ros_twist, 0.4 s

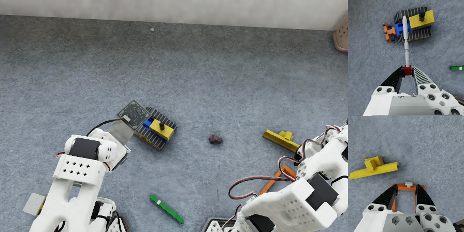R 123 -278 40, -1 0 -100, -67 -75 1, 25. L 135 90 74, 29 -5 -95, -62 -77 -15, 11. Camera -2 0 553, 41 -1 -91, 3 -100 3

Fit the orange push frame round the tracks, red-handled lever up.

right_twist: {linear: {x: -0.005, y: 0.006, z: -0.019}, angular: {x: -0.04, y: -0.03, z: -0.02}}
right_gripper: {position: 0.026}
left_twist: {linear: {x: 0.000, y: 0.000, z: 0.000}, angular: {x: 0.00, y: 0.00, z: 0.00}}
left_gripper: {position: 0.000}
